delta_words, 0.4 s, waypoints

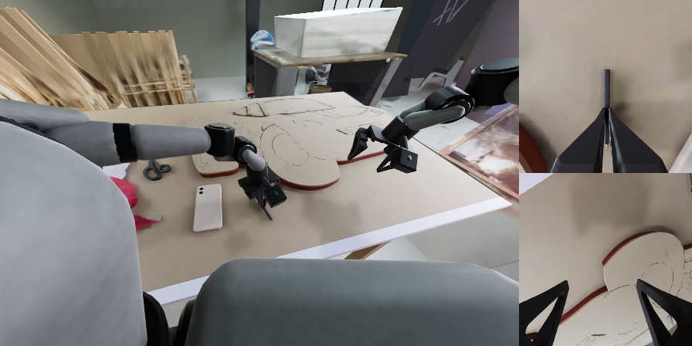R 304 315 348, -25 97 6, -93 -26 26, 88. L 12 427 283, 14 96 -24, -88 1 -47, 5. Base. Camera 442, 1 72 69, 100 -1 0

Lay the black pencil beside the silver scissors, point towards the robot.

R right 0 tipaway 0 open 2 L left 20 up 36 away 5 tipnear 1 ccw 8 tipleft 1 close 5
